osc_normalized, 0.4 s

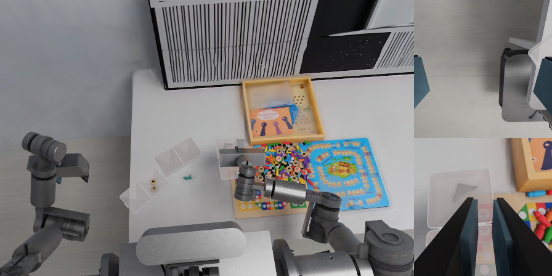R 490 -168 90, 60 -3 -80, -6 -100 -1, 10. L 396 405 190, 3 -1 -100, -4 -100 0, 82. Camera -49 -23 1255, 46 -2 -89, -9 -100 -2

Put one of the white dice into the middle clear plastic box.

[-0.128, -0.324, -0.226, 0.001, 0.048, -0.267, 0.59, 0.000, 0.000, 0.000, 0.000, 0.000, 0.000, -1.00]
